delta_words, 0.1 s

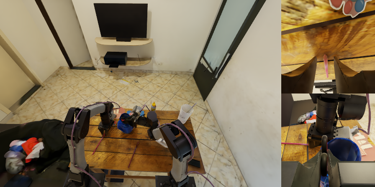R -107 671 412, -97 -5 24, 23 4 97, 8. L -275 820 390, -6 98 -16, 94 0 -34, 31. Camera 832, 0 71 71, 100 0 0

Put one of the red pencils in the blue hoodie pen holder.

R right 0 tipaway 0 close 8 L close 5
